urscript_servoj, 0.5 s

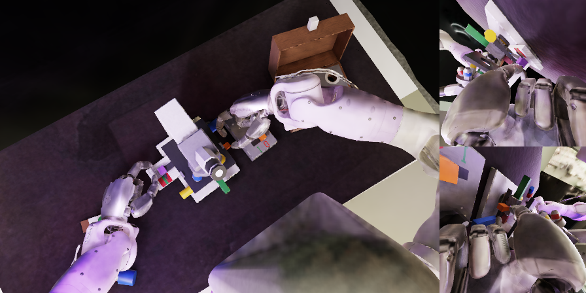R joints 42 -55 36 100 -82 27 -12, 398 -89 97, -31 63 -71, -93 -4 37, 32, tips -57 -74 198, -51 -111 197, -28 -76 100, -9 -79 93, 10 -87 83. L joints 84 -45 -44 88 -40 -40 28, 431 116 65, 7 -82 -56, 100 8 0, 0, tips -40 92 188, -42 98 188, -23 75 103, -3 77 97, 16 85 87. Camera 247 38 952, 17 -11 -98, -54 -84 0
servoj([0.7349, -0.9528, 0.6292, 1.7501, -1.4228, 0.4717, -0.2053]) # right
rq_move(168) # right
set_thumb([-0.057, -0.074, 0.198]) # right
set_index([-0.051, -0.111, 0.197]) # right
set_middle([-0.028, -0.076, 0.100]) # right
set_ring([-0.009, -0.079, 0.093]) # right
set_little([0.010, -0.087, 0.083]) # right
servoj([1.4716, -0.7894, -0.7755, 1.5306, -0.6984, -0.6995, 0.4967]) # left
rq_move(255) # left
set_thumb([-0.040, 0.092, 0.188]) # left
set_index([-0.042, 0.098, 0.188]) # left
set_middle([-0.023, 0.075, 0.103]) # left
set_ring([-0.003, 0.077, 0.097]) # left
set_little([0.016, 0.085, 0.087]) # left

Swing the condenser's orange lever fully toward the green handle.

servoj([0.7204, -0.9556, 0.6227, 1.7668, -1.4276, 0.4537, -0.2127]) # right
rq_move(151) # right
set_thumb([-0.058, -0.072, 0.198]) # right
set_index([-0.052, -0.113, 0.197]) # right
servoj([1.4493, -0.7547, -0.7683, 1.5075, -0.6975, -0.7094, 0.4937]) # left
rq_move(161) # left
set_thumb([-0.050, 0.076, 0.197]) # left
set_index([-0.048, 0.114, 0.197]) # left
